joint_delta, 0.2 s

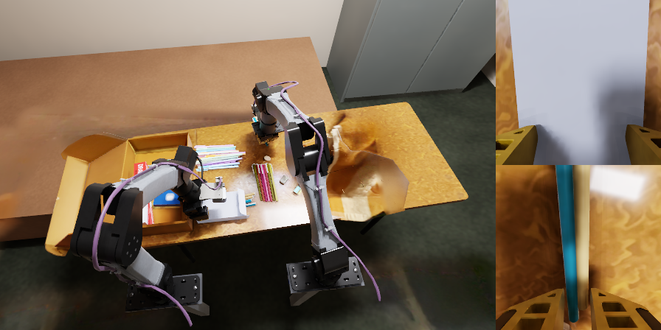R joints 12 142 123 -65 0 0, 492 -127 35, 10 2 -99, 21 -98 0, 14. L joints -16 93 49 -42 18 73, 245 105 41, -1 -31 -95, -100 1 1, 60. Camera -128 -14 854, 53 -3 -85, -10 -99 -2

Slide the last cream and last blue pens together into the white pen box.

R499494504498498499495 L501498491505494499501
